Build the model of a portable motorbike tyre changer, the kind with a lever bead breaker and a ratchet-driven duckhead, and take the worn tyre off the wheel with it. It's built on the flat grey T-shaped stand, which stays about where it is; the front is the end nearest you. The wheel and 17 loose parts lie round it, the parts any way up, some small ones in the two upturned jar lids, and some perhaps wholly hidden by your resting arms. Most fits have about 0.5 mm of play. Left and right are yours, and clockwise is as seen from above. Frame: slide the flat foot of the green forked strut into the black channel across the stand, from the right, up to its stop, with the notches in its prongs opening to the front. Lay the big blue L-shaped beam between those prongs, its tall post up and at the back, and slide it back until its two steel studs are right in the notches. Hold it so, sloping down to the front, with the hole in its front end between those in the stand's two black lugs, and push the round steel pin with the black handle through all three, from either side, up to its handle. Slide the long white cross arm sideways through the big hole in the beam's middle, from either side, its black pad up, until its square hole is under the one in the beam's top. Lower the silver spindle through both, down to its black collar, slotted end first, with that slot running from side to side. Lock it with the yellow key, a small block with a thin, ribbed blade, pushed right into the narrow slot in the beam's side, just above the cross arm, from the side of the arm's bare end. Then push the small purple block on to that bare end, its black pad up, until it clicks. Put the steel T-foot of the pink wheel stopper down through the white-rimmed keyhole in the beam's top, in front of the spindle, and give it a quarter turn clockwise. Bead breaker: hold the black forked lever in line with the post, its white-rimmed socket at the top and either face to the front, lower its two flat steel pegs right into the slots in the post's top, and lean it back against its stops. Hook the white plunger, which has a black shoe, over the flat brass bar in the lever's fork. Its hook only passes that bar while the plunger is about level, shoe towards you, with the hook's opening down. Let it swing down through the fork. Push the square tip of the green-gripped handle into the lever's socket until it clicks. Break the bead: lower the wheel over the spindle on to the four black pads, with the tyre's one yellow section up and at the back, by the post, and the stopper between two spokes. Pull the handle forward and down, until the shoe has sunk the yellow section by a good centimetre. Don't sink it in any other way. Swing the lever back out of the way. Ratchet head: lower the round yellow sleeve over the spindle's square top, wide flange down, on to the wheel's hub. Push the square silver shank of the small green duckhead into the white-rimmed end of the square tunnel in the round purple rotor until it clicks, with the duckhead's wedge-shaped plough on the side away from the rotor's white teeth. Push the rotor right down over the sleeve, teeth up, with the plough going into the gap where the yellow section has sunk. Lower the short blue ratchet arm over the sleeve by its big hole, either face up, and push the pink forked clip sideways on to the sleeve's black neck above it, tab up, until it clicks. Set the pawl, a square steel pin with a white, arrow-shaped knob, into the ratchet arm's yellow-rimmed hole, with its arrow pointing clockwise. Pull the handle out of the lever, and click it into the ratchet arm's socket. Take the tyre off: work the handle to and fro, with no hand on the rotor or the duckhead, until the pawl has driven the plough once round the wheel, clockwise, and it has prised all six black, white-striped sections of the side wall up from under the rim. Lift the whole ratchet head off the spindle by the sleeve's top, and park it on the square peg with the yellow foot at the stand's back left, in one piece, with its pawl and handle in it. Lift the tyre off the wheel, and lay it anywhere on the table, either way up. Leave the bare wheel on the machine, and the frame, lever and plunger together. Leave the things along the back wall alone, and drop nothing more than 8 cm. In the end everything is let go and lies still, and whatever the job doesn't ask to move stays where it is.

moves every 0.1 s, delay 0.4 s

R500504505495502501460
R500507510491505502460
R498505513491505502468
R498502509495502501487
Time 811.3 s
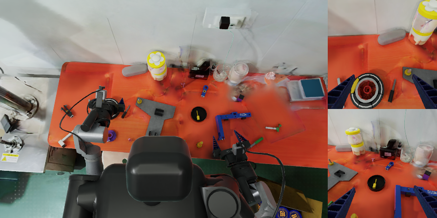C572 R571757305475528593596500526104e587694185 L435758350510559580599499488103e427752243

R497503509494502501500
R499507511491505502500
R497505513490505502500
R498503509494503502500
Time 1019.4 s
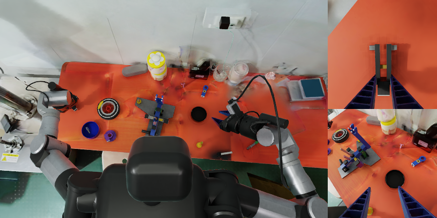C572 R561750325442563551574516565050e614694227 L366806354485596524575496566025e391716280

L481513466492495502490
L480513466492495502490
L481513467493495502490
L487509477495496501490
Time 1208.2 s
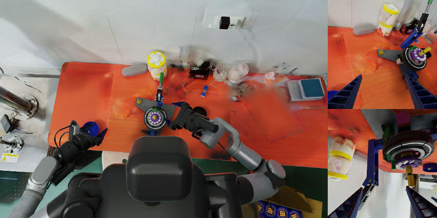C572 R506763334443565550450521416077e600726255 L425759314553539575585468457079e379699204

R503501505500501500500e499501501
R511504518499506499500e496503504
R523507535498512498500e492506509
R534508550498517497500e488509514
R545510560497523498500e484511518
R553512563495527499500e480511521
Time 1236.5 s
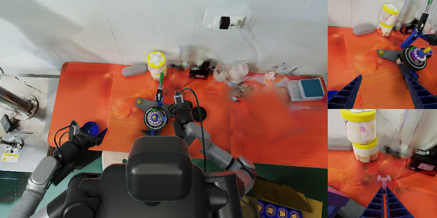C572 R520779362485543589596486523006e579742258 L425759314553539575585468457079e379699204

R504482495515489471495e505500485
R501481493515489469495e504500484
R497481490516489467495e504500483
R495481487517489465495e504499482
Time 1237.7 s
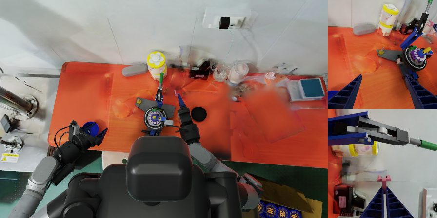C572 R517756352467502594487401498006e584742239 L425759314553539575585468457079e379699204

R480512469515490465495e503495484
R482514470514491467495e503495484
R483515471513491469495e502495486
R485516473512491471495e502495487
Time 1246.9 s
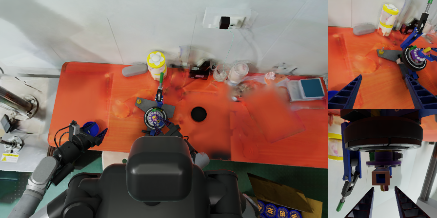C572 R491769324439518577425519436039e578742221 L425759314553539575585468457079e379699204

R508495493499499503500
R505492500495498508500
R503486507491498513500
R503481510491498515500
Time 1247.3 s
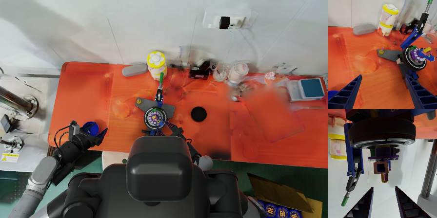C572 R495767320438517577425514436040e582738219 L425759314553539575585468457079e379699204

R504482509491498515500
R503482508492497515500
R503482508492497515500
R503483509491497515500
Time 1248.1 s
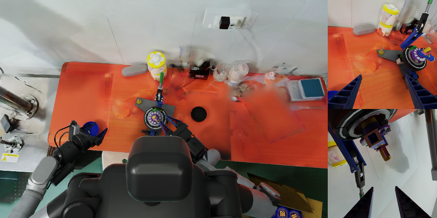C572 R498756323429510570431470434040e596731232 L425759314553539575585468457079e379699204

hold
hold
L491513500496496499460
L482525499491492498460
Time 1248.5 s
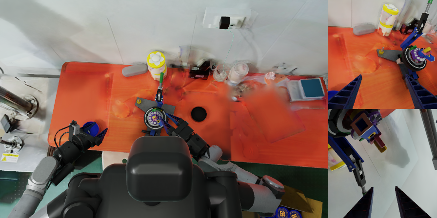C572 R499753325427507567436460435040e599728238 L425759314553539575585468457079e379699204

L482526498491491499470
L482526498491491499489
L481529498489490499500
L483525499491492500500
L483524499490491500500
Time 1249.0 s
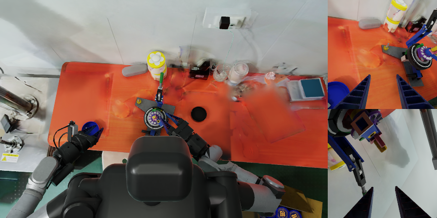C572 R499753325426507567436460434040e600728238 L421765314548544576587464466043e378698205

L479528499487488500500
L488518499492493501500
L490515499491494502500
L486519500487490503500
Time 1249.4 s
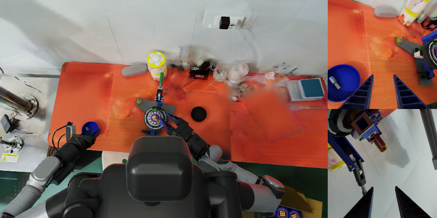C572 R499753325426507567436460434040e600728238 L413776313538554575590459484037e374694211

L487518502486489505500
L489516500485490505500
L491512501485491506500
L491509503486490507500
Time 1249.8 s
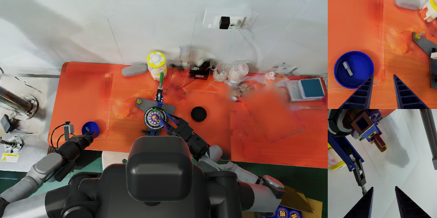C572 R499753325426507567436460434040e600728238 L406785313527566570591460503037e370687224

L494507505486490507500
L495507505486491506500
L499503505493495503500
L497502505494495503500
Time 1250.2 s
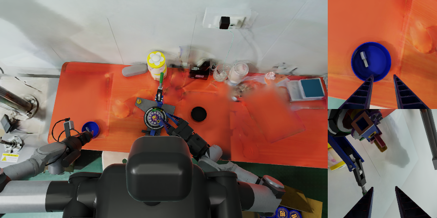C572 R499753325426507567436460434040e600728238 L400792312510582556592471526037e368679243

L495505502491493504500
L497504506492494504500
L498502504496497502500
L498502503496497502500
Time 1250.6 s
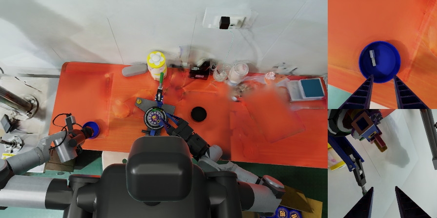C572 R499753325426507567436460434040e600728238 L398794313498591542590483541037e369682250

L496504501493496503500
L497503503493495503500
L496503503493495503500
L499502503496497502500
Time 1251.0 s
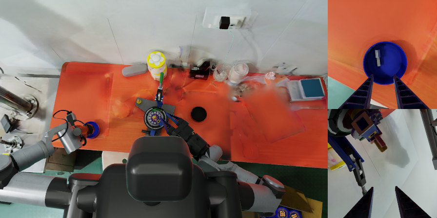C572 R499753325426507567436460434040e600728238 L396796314491594532587492548037e369687254

L500501503
hold
hold
hold
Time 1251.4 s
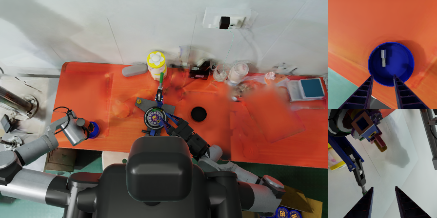C572 R499753325426507567436460434040e600728238 L395797314485597522584501554037e371692257

hold
L499508502501500499482
L498515504501500499482
L497513500500500499489
L498511501
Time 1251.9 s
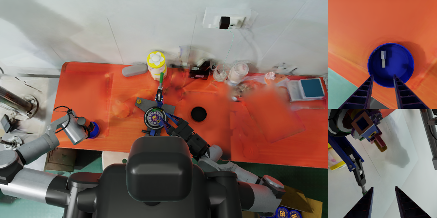C572 R499753325426507567436460434040e600728238 L395797314485597521584501555037e371693258

L497512501
L498512501
L498507500
L499505500
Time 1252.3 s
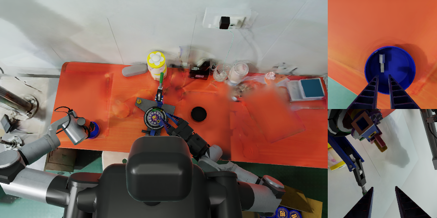C572 R499753325426507567436460434040e600728238 L394802316486596523584499555020e371696258

L499506500
L499507500
L499507500
L499507500
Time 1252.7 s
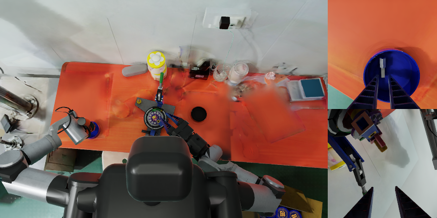C572 R499753325426507567436460434040e600728238 L394805317486596523584499555020e372698259

L499506499
L499503499
hold
hold
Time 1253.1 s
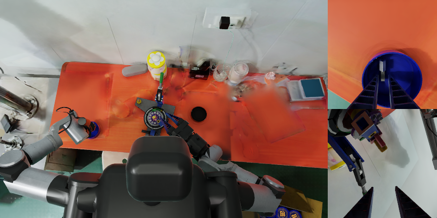C572 R499753325426507567436460434040e600728238 L393807317486596523584499555020e373700259

hold
L501501499500499500481
L501501499500499500481
L500500500500500500492
L500500500500500500495
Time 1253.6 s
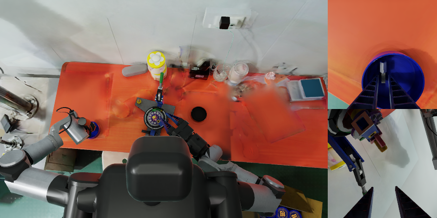C572 R499753325426507567436460434040e600728238 L393808317486596523584499555020e373701259

L500500500500500500495
L500500500500500500495
hold
hold
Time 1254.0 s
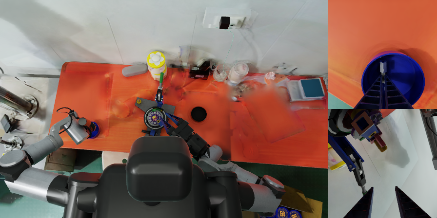C572 R499753325426507567436460434040e600728238 L393808317486596523584499555006e373700259

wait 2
L500485500
L500469500
L510461504503503500495
L522460506507507500495
L537463507510511499495
L545466507512514500495
L530481503507509500495
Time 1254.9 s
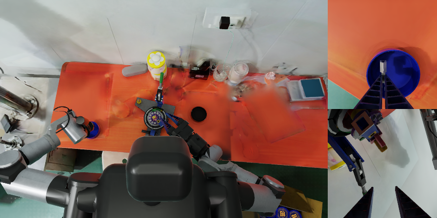C572 R499753325426507567436460434040e600728238 L393801316486596522584499555006e371696258

L510495500502503499495
hold
L498499501
L498499501
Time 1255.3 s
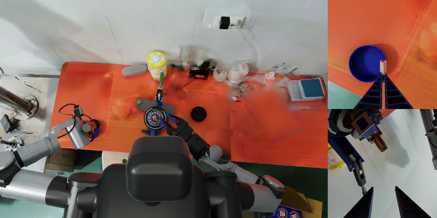C572 R499753325426507567436460434040e600728238 L407787320490592537591493542006e370690257

L498499501
hold
hold
hold
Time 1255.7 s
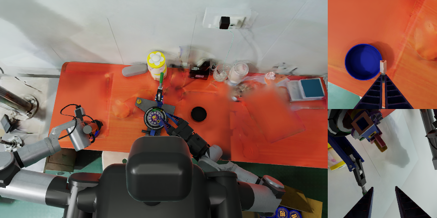C572 R499753325426507567436460434040e600728238 L408787319492592538591492541006e370690256

hold
L503500502501501500495e500503501
L511502507503505499495e501507501
L524504514506510497495e502513501
L536504520509515495495e503519500
L545502522512519494495e504524498
L553499524516521493495e505527497
L560495523518523493495e507531496
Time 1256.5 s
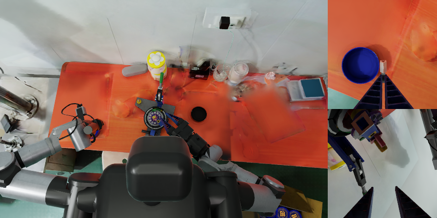C572 R499753325426507567436460434040e600728238 L411787322494591542593490535006e370692256

L565490518520525494495e509534495
L566483515522525495495e511534492
L566478509523524496495e513535491
L564474505525523496495e514534489
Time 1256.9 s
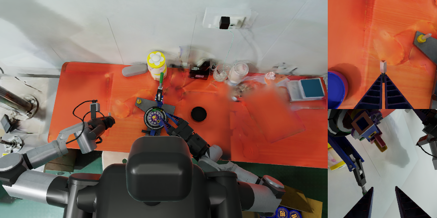C572 R499753325426507567436460434040e600728238 L431786333516579559598478503006e372702256

L560472498526522497495e516532487
L553471493525519499495e516530486
L547472490523516499495e517527487
L541474489522514500494e516523487
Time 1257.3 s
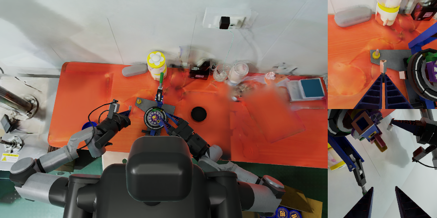C572 R499753325426507567436460434040e600728238 L458778339544555571589480460006e377715253

L534478488519512501494e515520488
L527482488516509500494e513515490
L518486491512505500494e509511492
L511494494506503501494e506506495
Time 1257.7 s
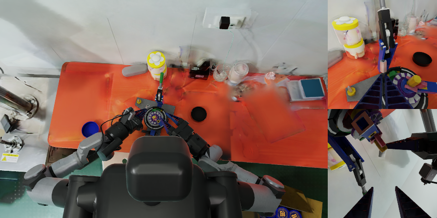C572 R499753325426507567436460434040e600728238 L480765337565528571574500432007e384727248

L505497497e503503498
L502498499
L502498499
L502498500
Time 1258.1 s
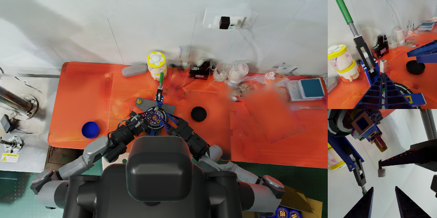C572 R499753325426507567436460434040e600728238 L490759333572515567565517426007e388733244

L501498500
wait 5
R497501504500500500490
R494501507500500500490
R493500509500501500494
R494500508
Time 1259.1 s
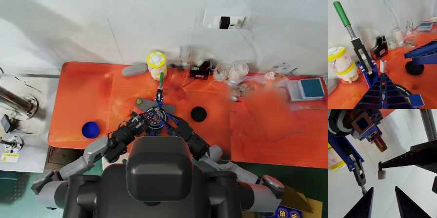C572 R499753325426507567436460434040e599728238 L490758332573514567565518426007e389733243

R495500507
R496501506
R496500505
R496500504
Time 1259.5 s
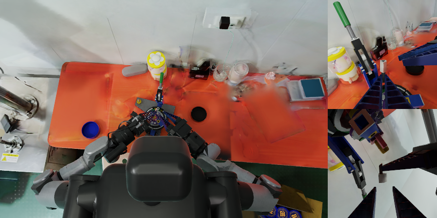C572 R497753328427507568436460435030e597731239 L490758332573514567565518426007e389733244

R496500504
R496500505
R496500504
R496500504
